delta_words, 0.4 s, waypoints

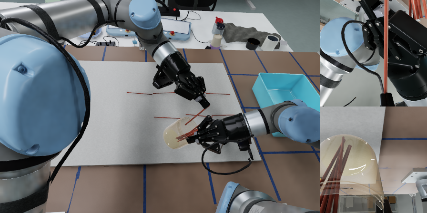R 138 543 293, -86 50 -6, 6 -1 -100, 4. L 162 424 350, 60 28 -75, 70 28 66, 2. Camera 711, 6 79 62, 100 -7 0

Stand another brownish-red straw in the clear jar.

R right 0 close 4 L left 26 down 78 near 10 ccw 1 tipright 5 close 1
